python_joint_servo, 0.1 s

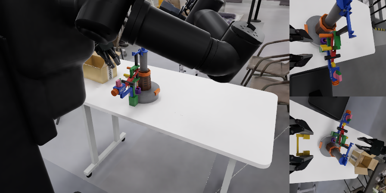R joints -50 -53 46 -112 -6 24 74, 463 -135 319, 10 54 -83, 92 28 29, 54. L joints 88 117 67 -115 43 21 -34, 396 134 208, 6 -59 -80, -100 2 -9, 32. Camera -345 -555 631, 70 48 -52, 56 -83 -1
right.servo_j([-0.881, -0.927, 0.807, -1.948, -0.097, 0.425, 1.290])
right.gripper.move(0.054)
left.servo_j([1.536, 2.046, 1.165, -2.015, 0.756, 0.370, -0.585])
left.gripper.move(0.032)

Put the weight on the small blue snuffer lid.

right.servo_j([-0.939, -0.883, 0.879, -1.968, 0.003, 0.364, 1.334])
right.gripper.move(0.013)
